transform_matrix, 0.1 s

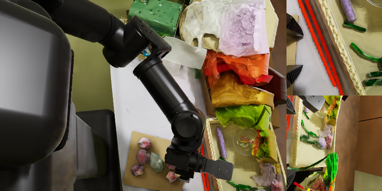R 362 -233 239, 78 11 -61, 13 -99 -1, 94. L 362 -88 8, 19 -8 -98, -37 -93 0, 57. Camera 206 -96 922, 3 29 -96, 100 -9 0
right matrix: 0.610 0.133 0.781 0.362 0.076 -0.991 0.109 -0.233 0.789 -0.007 -0.615 0.239; gripper: 0.094
left matrix: 0.909 -0.368 0.195 0.362 -0.359 -0.930 -0.082 -0.088 0.212 0.005 -0.977 0.008; gripper: 0.057

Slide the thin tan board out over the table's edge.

left matrix: 0.921 -0.336 0.198 0.352 -0.328 -0.942 -0.073 -0.073 0.212 0.003 -0.977 0.007; gripper: 0.056
